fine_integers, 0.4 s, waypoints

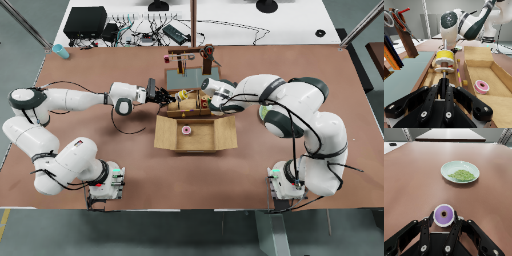R 444 -294 28, 2 -70 -72, -100 -6 3, 57. L 432 134 128, 6 -90 -43, -100 -7 0, 18. Camera -110 8 1027, 37 1 -93, 0 -100 -1
44432,-29439,2759,18265,-17082,7110,5725,43213,13361,12772,15888,-14802,10091,1753

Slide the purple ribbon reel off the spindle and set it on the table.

45835,-29257,2615,18283,-16977,7633,1722,43216,13364,12771,15893,-14779,10160,20
